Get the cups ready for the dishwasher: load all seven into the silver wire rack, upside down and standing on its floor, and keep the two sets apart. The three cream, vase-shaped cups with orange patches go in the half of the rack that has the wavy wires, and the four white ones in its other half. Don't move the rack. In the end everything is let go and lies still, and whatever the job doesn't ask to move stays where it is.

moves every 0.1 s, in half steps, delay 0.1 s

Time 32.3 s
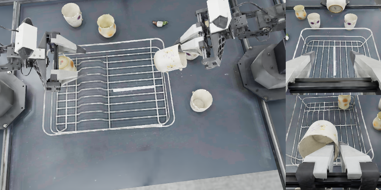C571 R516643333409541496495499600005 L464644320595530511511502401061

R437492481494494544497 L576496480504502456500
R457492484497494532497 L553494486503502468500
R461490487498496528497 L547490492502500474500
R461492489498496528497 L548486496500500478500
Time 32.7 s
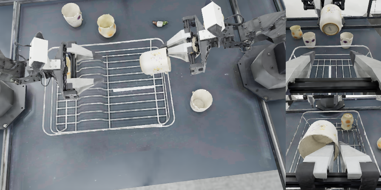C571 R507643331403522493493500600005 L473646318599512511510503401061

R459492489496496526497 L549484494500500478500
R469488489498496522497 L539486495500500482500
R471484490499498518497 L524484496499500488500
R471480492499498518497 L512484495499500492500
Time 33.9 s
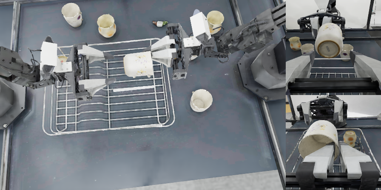C571 R497645330400503492492501600005 L480644317599501511511502401061

R493480493501498506497
R493480493500498506497
R493480493500498506497
R495484494500498506497
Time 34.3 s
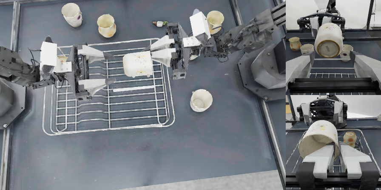C571 R497644330400502491491501600005 L480644317599501511511502401061

R497488494
R499494494
R500498496
hold
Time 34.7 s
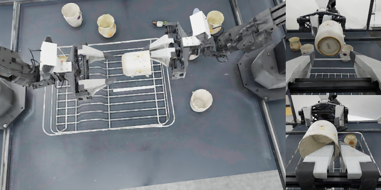C571 R496642329400500491491501600005 L480644317599501511511502401061

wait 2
L512498505500502498500
L521496510
L531498515500502496500
L535500517
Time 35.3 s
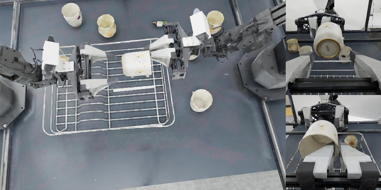C571 R496642329400500491491501600005 L483644318600500509509501400061

L535500515
L531500511502500498500
L521502508
L516500505
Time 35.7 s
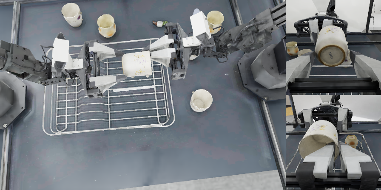C571 R496642328401500490490500599005 L488644319600498509509501400062

L508500505
L504500504
L502502504
L502502504
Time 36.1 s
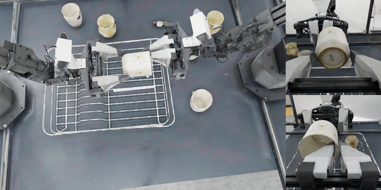C571 R496642328401500490490501599005 L489643319600498509509501400062

L502500504500500500460
L502502504500500500460
L502500502500500500460
hold
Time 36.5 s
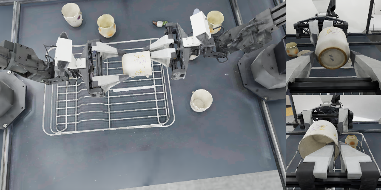C571 R496642329400500490490501600005 L489644319600498509509501400061

hold
R500500500502500500514
R500500500502500500514
R500500500502500500510
hold
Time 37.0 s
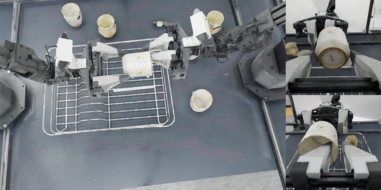C571 R496642329400500490490501600017 L489644319600498509509501400061

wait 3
R518500501500500500509 L484498503500500502490
R538500503500500500509 L468498503500498506490
R562502501501500490506 L455498508499498516490
R574506498500500480500 L453500512498496528490
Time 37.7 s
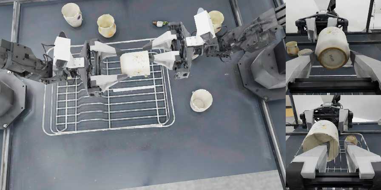C571 R501641329400500490490500600026 L486643320600502509509501400061

R581510493501498466500 L464498527497494538490
R582516485502496458500 L473500536496492544490
R578518474500494454500 L489498541496490544490
R573520470500492452500 L501496538494492544490
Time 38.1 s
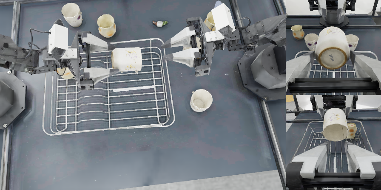C571 R514640327403520490490501599027 L481644325595527513514501401061

R565520465500490452500 L505508531494494544490
R557512465502490452500 L506516527494496544490
R549502462502490454500 L504524520494496544490
R546502460504488456500 L503534514494498546490
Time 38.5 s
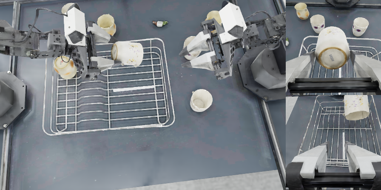C571 R525642322413546484485505599027 L482646330584552515517501401061

R542500459506486456500 L501540512492500546490
R538498457506486456500 L501538510492500546490
R538502455508486456500 L501536508492500546490
R538510453508486456500 L500536506492500546490
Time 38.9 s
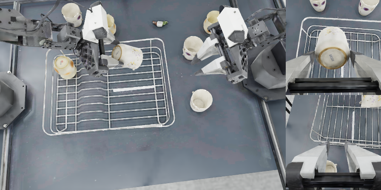C571 R532641315429567480478506597027 L482653332566574512517501401061

R536518457510486457500 L500536504492500546490
R534526459512488457500 L498536506492500546490
R529536462514490457500 L498538504492500546490
R527542464514490457500 L498538504492502546490
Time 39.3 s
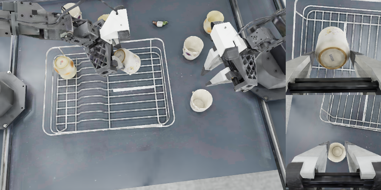C571 R539645308450584480472507596027 L482660333543590508516501401061

R524550472516494457500 L498538504492502544490
R522556476516496457500 L496538504492502544490
R518562479517498459500 L496542502492502544490
R516566481517500459500 L496542502492502544490
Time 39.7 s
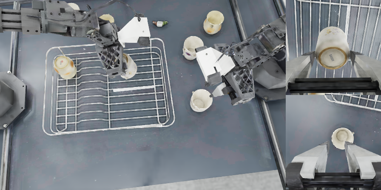C571 R542655304473595487470505595027 L481668333517598503516500401061

R513566487517500463500 L496546502495502534490
R511560489515502469500 L496544502496502524490
R509550493512502475500 L498538500499502516490
R506530495507502483500 L498520500499502508490
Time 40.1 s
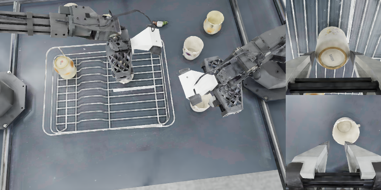C571 R544666303492600496472502596027 L481677333500600500516500401061

R502524494505500490500 L498506500
R502522494503500492500 L498496498
R502524494502500494500 L498494498
R504522496502500494500 L498494498
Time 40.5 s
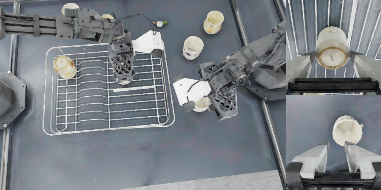C571 R544669303497600498472501596027 L481679333499600500516500401061

R504520496 L498494498
R506522499502500494500 L498494498
R508524499504502494500 L498494498
R510524501504502494500 L500494498
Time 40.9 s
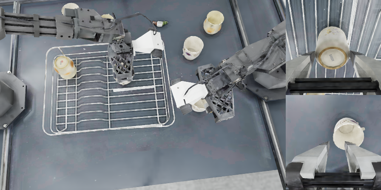C571 R543672302498600498472501596027 L480679333498600500515500401061

R512518501502500494500 L500494500
R512512501 L500494500
R512510503
R512508503
